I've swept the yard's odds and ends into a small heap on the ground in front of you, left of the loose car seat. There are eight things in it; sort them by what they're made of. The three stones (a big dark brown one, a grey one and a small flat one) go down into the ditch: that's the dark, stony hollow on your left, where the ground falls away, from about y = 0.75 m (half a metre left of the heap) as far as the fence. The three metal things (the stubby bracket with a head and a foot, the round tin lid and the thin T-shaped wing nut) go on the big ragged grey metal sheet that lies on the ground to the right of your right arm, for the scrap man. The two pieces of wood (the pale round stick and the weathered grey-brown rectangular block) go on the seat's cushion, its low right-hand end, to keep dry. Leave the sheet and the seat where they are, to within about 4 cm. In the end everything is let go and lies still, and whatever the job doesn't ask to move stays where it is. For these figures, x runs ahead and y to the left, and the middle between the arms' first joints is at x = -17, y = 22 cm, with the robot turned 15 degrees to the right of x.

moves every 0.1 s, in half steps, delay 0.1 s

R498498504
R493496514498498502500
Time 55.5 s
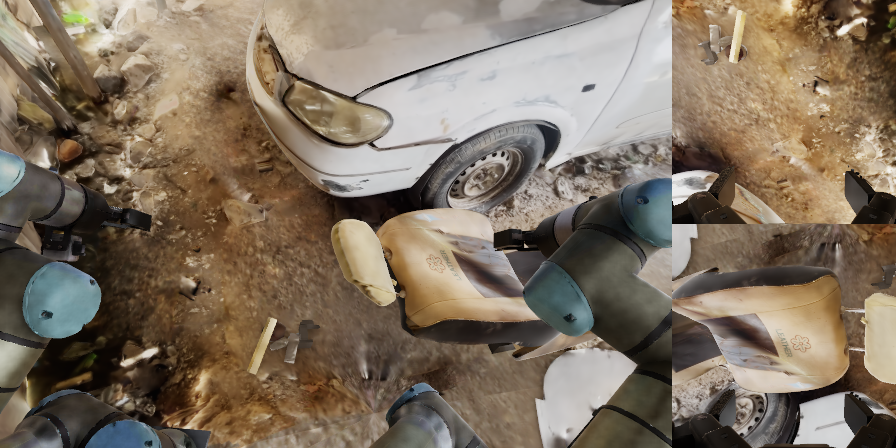C551 R590642350503588547400498509087 L395644367502589546400498509088

R482490531498498504500
R469486550496496506500
R455484566494494508500
R440484583492492508500
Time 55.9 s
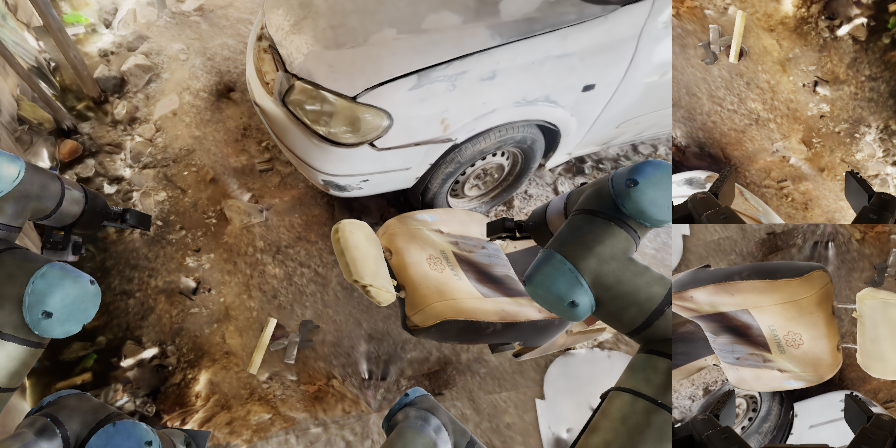C551 R586641356499589546400495508087 L395644367502589546400498509088

R423486598492494508500
R400492609492494508500
R376500617490492509500
R348508620490492509500
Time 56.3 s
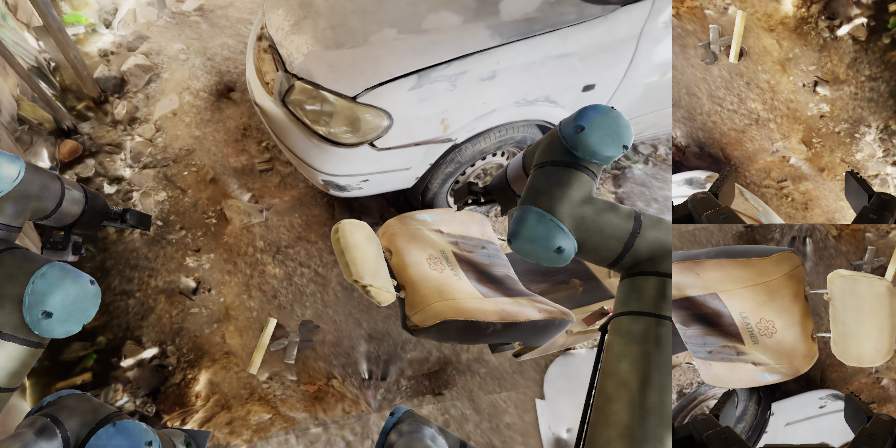C551 R571639374492591541401490504087 L395644367502589546400498509088

R324516617490492507500
R299524609490492507500
R281534594492492504500
R266542574492492504500
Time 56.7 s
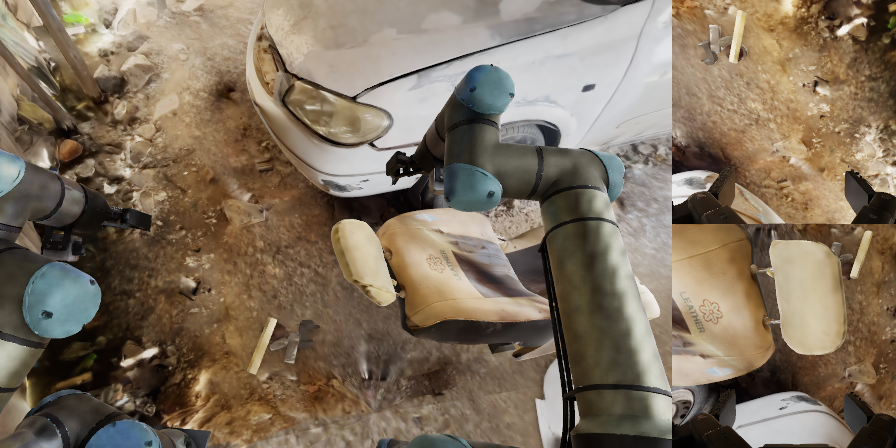C551 R538642395486593535401486499087 L395644367502589546400498509088

R258548553494494502500
R263552533494494502500
R276552512496494500500
R302550496496494500500
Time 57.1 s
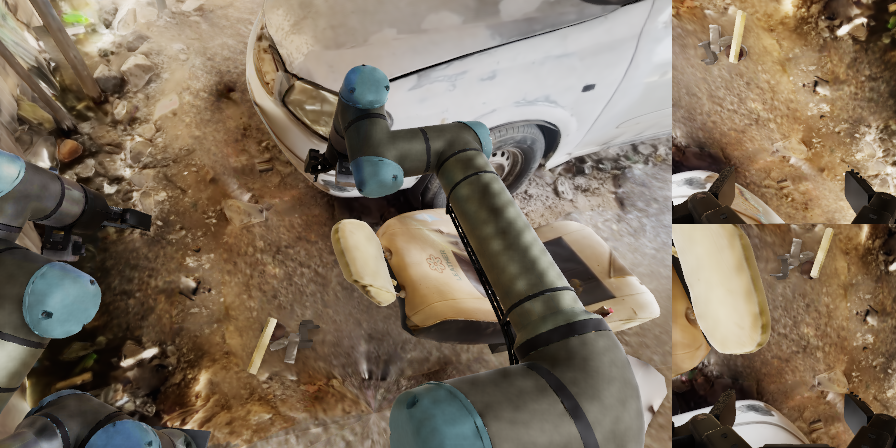C551 R495651404483594530401484496087 L395644367502589546400498509088

R333544487
R373534485
R421520488
R466508494
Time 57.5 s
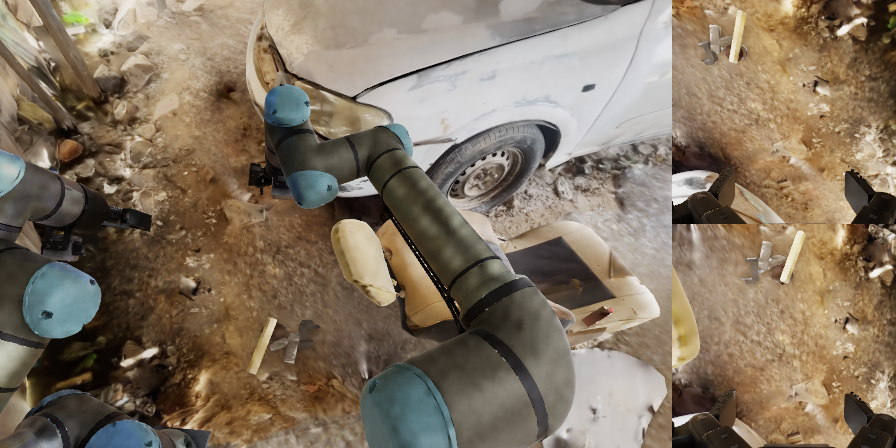C551 R466659402483594529401484494087 L395644367502589546400498509088

R492502498
hold
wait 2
R490522505498500502500
R465584512494504500500
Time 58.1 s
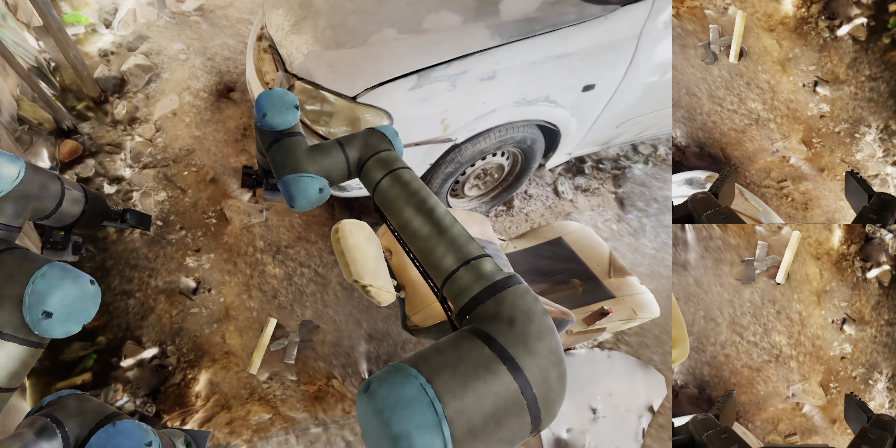C551 R464659401483594529402484494087 L395644367502589546400498509088

R431674516486512499500
R402762507482520497500
R432690502486514499500
R429728480486516497500
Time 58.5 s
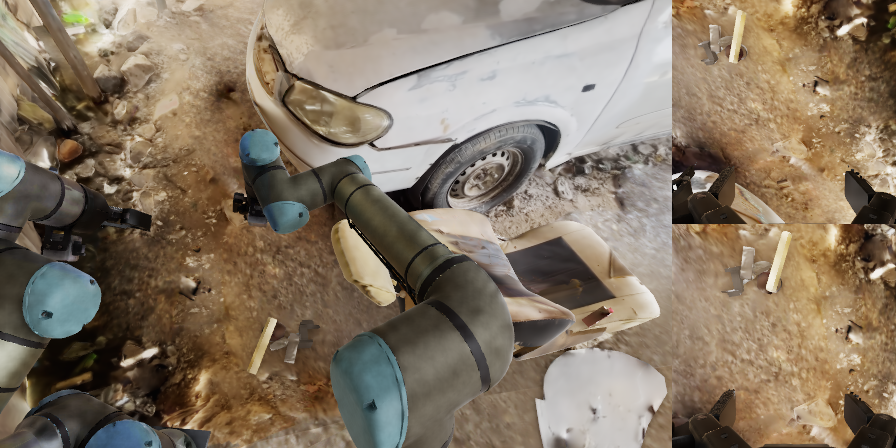C551 R451691403485596522401484503087 L395644367502589546400498509088

R423784452484520493500
R433754451486518493500
R450752427486518493500
R463776398485520491500
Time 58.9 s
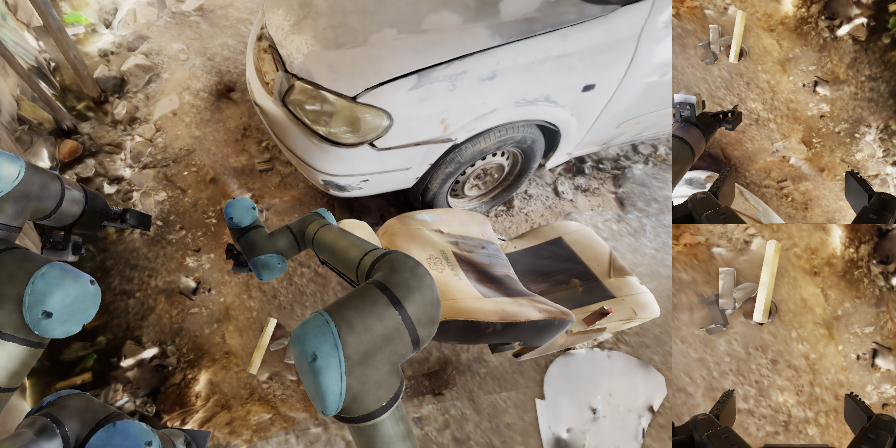C551 R439736396491598515402488516087 L395644367502589546400498509088

R469744406487516491500
R489714400489516491500
R500702392491516490500
R503676402492514492500
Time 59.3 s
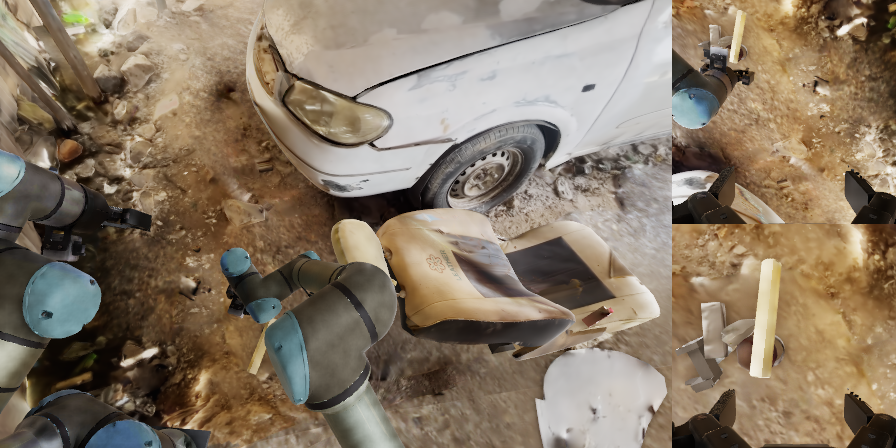C551 R435778379497600508404495526087 L395644367502589546400498509088

R510622425496508494500
R509576451498506496500
R508564460498506496500
R501514490
